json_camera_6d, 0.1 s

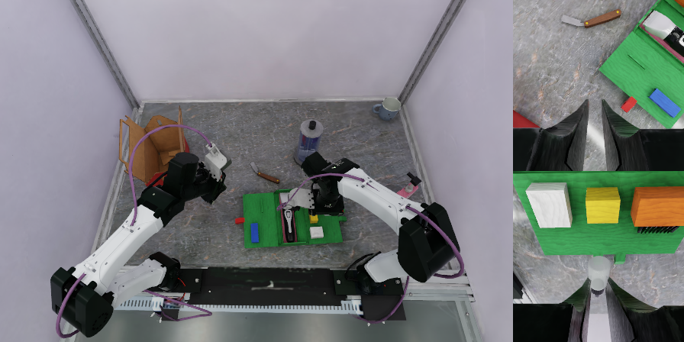R 240 129 925, 3 50 87, 0 -87 50, 14. L -104 44 891, 60 -21 77, 70 61 -38, 13. Camera 970, -4 -50 -87
{"right": {"position": [0.240, 0.129, 0.925], "rotation": [-1.000, 0.012, 0.023, 0.001, -0.866, 0.499], "gripper": 0.014}, "left": {"position": [-0.104, 0.044, 0.891], "rotation": [0.395, -0.764, -0.510, 0.697, 0.611, -0.375], "gripper": 0.013}}

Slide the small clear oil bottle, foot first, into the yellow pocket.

{"right": {"position": [0.233, 0.139, 0.948], "rotation": [-0.999, 0.043, 0.004, -0.035, -0.861, 0.508], "gripper": 0.000}, "left": {"position": [-0.104, 0.044, 0.891], "rotation": [0.396, -0.764, -0.509, 0.697, 0.611, -0.375], "gripper": 0.012}}
